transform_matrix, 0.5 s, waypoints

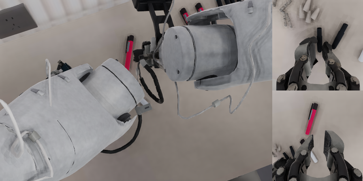R 511 71 58, 47 14 -87, -14 -96 -23, 20. L 418 205 12, 13 5 -99, 41 -91 0, 10. Camera 235 197 745, 29 -11 -95, -35 -94 0
right matrix: 0.872 -0.142 0.469 0.511 -0.232 -0.962 0.141 0.071 0.432 -0.232 -0.872 0.058; gripper: 0.020
left matrix: 0.903 0.410 0.127 0.418 0.407 -0.912 0.055 0.205 0.138 0.002 -0.990 0.012; gripper: 0.010

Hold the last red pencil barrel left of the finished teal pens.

right matrix: 0.873 -0.143 0.467 0.508 -0.235 -0.961 0.146 0.074 0.428 -0.237 -0.872 0.056
left matrix: 0.903 0.409 0.132 0.418 0.406 -0.913 0.051 0.205 0.141 0.007 -0.990 0.012; gripper: 0.000
